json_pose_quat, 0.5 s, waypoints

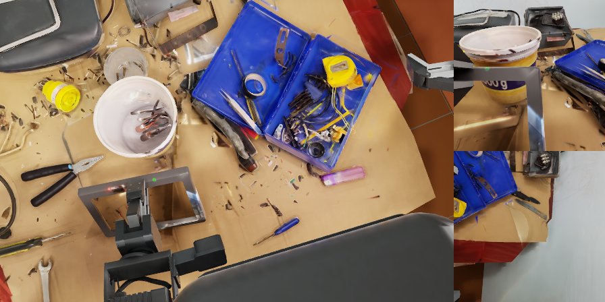R 359 -342 249, 78 19 -60, 24 -97 0, 107. L 272 161 124, 83 -6 -55, -55 3 -83, 15. Camera 170 34 881, 17 -5 -98, -27 -96 0
{"right": {"position": [0.359, -0.342, 0.249], "rotation": [0.052, -0.887, -0.107, -0.447], "gripper": 0.107}, "left": {"position": [0.272, 0.161, 0.124], "rotation": [0.319, -0.602, 0.643, -0.349], "gripper": 0.015}}

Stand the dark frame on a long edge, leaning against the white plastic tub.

{"left": {"position": [0.294, 0.155, 0.131], "rotation": [0.359, -0.538, 0.634, -0.424], "gripper": 0.000}}
